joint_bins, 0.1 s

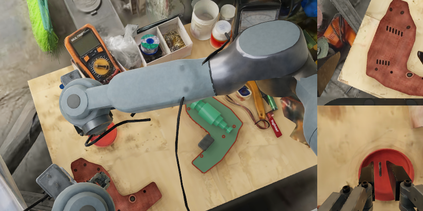R joints 4 87 -69 71 144 -19 67, 470 103 20, 15 1 -99, 10 -99 0, 19. L joints -2 -32 70 -135 -132 -18 -83, 295 190 120, 27 12 -96, 40 -92 0, 100. Camera 124 73 1014, 32 -14 -94, -39 -92 0

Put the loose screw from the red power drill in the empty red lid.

131 126 130 133 132 128 133 51 128 128 128 128 128 128 128 254
